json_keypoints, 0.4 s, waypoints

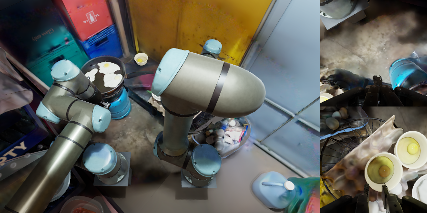R 431 -210 351, -6 14 -99, -5 99 14, 24. L 241 233 477, 11 -13 -99, 46 89 -7, 0. Camera -165 -46 1232, 48 3 -88, 2 -100 -2
{"right": {"points": [437.8, -226.2, 469.8, 432.2, -231.6, 348.0, 430.0, -188.0, 354.2]}, "left": {"points": [228.6, 248.9, 595.5, 246.0, 242.1, 476.5, 236.8, 224.3, 477.9]}}

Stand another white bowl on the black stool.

{"right": {"points": [413.2, -243.7, 444.0, 408.1, -247.0, 322.2, 406.0, -204.0, 328.9]}, "left": {"points": [228.6, 248.9, 595.5, 246.0, 242.1, 476.5, 236.8, 224.4, 477.9]}}
